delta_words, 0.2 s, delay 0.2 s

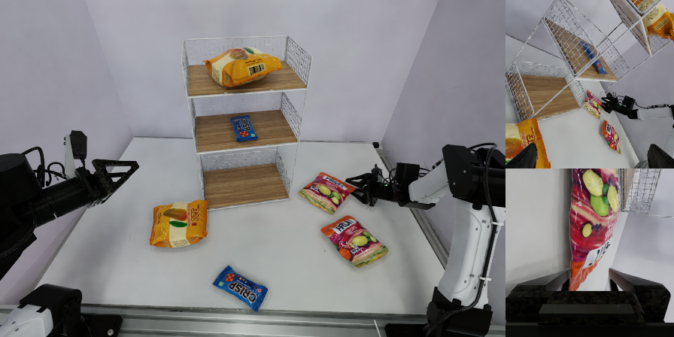R 360 639 633, -70 38 60, -34 -92 19, 45. L -263 362 394, 65 13 75, 59 -71 -38, 84. Camera 668, 1 66 75, 100 -1 0

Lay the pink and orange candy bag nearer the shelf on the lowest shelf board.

R left 2 down 7 tipnear 1 cw 1 tipright 1 close 45 L right 0 tipaway 0 open 1
